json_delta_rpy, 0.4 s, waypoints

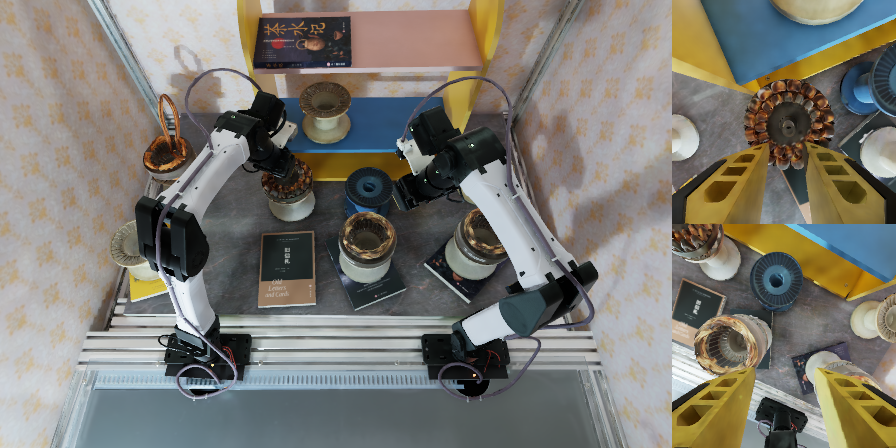R 271 -174 267, 31 13 -94, 44 -90 2, 56. L 408 141 188, 35 -14 -93, -37 -93 0, 30. Camera -177 -13 949, 48 1 -87, 0 -100 -1

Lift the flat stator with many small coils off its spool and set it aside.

{"right": {"position": {"x": -0.5, "y": 1.3, "z": 13.7}, "rotation": {"roll": 2.4, "pitch": -2.3, "yaw": 0.0}}, "left": {"position": {"x": 0.8, "y": -0.1, "z": 0.3}, "rotation": {"roll": 0.0, "pitch": 0.1, "yaw": 0.0}, "grip": 0.32}}
